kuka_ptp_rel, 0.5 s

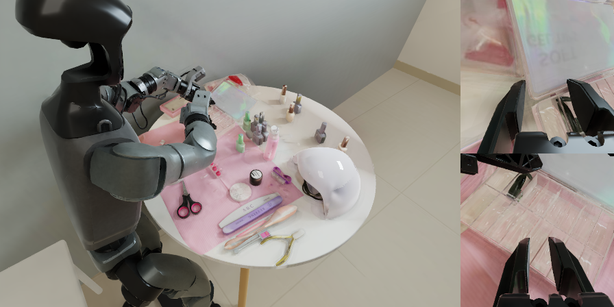R joints -79 6 58 42 70 35 -27, 328 148 24, 54 44 -71, 62 -79 -2, 19. L joints -53 38 8 49 -15 36 -42, 411 239 23, 72 -38 -58, -26 -92 29, 45. Camera -37 -431 626, 42 52 -74, 78 -63 0

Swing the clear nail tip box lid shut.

R: PTP_REL {A1 -0.04, A2 -0.16, A3 0.01, A4 -0.33, A5 -0.01, A6 0.14, A7 -0.20}
R: GRIP(19.8)
L: PTP_REL {A1 16.84, A2 2.52, A3 1.03, A4 -23.48, A5 0.19, A6 -8.59, A7 -0.39}
L: GRIP(45.1)
